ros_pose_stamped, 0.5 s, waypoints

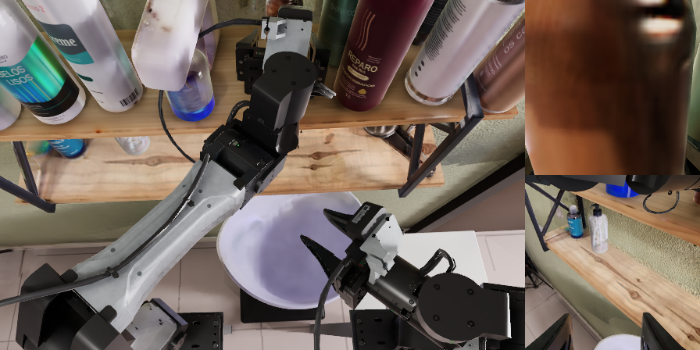R 129 -30 303, 65 70 -29, 73 -68 0, 45. L 415 10 343, 98 -10 -15, -10 -99 -2, 82. Camera 12 50 783, 38 -1 -93, -2 -100 0
right_pose: {position: {x: 0.1286, y: -0.0300, z: 0.3031}, orientation: {x: -0.737, y: -0.319, z: -0.546, w: 0.237}}
right_gripper: {position: 0.0449}
left_pose: {position: {x: 0.4146, y: 0.0101, z: 0.3429}, orientation: {x: 0.755, y: -0.044, z: 0.653, w: 0.026}}
left_gripper: {position: 0.0820}

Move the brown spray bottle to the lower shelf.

right_pose: {position: {x: 0.1287, y: -0.0299, z: 0.3030}, orientation: {x: -0.737, y: -0.320, z: -0.546, w: 0.237}}
right_gripper: {position: 0.0453}
left_pose: {position: {x: 0.4157, y: 0.0091, z: 0.3424}, orientation: {x: 0.756, y: -0.045, z: 0.652, w: 0.024}}
left_gripper: {position: 0.0180}
